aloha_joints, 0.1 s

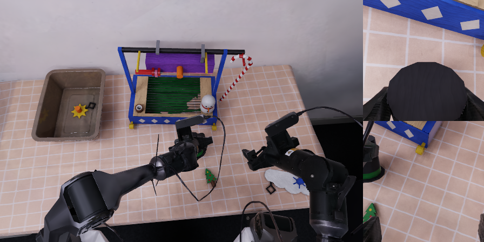R joints -14 46 -46 22 65 -44, 205 -272 234, 53 20 -82, 40 -92 4, 73. L joints -63 118 -86 35 40 -96, 296 -104 76, 51 -18 -84, 9 -96 26, 52. Camera 4 -29 856, 43 -5 -90, -8 -100 2
[-1.092, 2.068, -1.492, 0.614, 0.698, -1.680, 0.52, -0.252, 0.805, -0.795, 0.384, 1.128, -0.761, 0.73]

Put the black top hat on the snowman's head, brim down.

[-1.093, 2.046, -1.507, 0.599, 0.724, -1.655, 0.44, -0.298, 0.792, -0.777, 0.402, 1.116, -0.775, 0.74]
